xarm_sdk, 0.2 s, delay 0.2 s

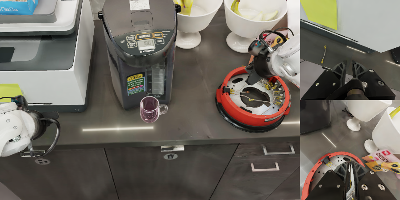R 633 -334 134, 58 16 -80, 64 -70 32, 0. L 492 308 83, 55 0 -84, 29 -94 19, 12. Camera 17 12 869, 57 -3 -82, -6 -100 0
right.set_servo_cartesian([633.3, -333.7, 134.0, 157.9, -30.7, 53.9])
right.set_gripper_position(0)
left.set_servo_cartesian([491.6, 307.8, 82.9, 167.4, -31.1, 23.7])
left.set_gripper_position(120)

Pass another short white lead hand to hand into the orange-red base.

right.set_servo_cartesian([643.5, -361.6, 114.3, 151.7, -27.7, 60.0])
left.set_servo_cartesian([490.4, 358.1, 65.3, 172.9, -31.4, 22.0])
left.set_gripper_position(124)
